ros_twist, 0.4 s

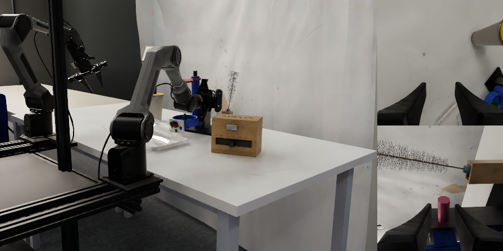R 567 -10 135, 93 35 -7, -7 -1 -100, 33. L 250 348 180, 45 -1 -89, 80 -43 41, 44. Camera -523 -1103 349, 65 73 -20, 75 -66 0

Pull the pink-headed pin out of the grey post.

right_twist: {linear: {x: 0.026, y: 0.011, z: -0.002}, angular: {x: 0.00, y: 0.00, z: 0.00}}
right_gripper: {position: 0.032}
left_twist: {linear: {x: 0.000, y: 0.000, z: 0.000}, angular: {x: 0.00, y: 0.00, z: 0.00}}
left_gripper: {position: 0.045}
